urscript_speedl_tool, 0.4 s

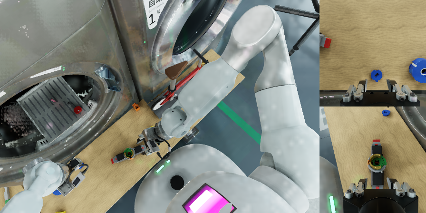R -90 874 84, -46 87 -19, -39 0 92, 50. L -373 879 5, -11 99 12, -73 0 -69, 47. Camera 1180, 0 95 31, 100 0 0

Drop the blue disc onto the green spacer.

speedl(in_tool([-0.018, 0.002, 0.067, 0.00, 0.00, 0.00]), a=5) # right
rq_move(124) # right
speedl(in_tool([0.001, 0.000, 0.035, -0.01, -0.03, -0.02]), a=5) # left
rq_move(134) # left
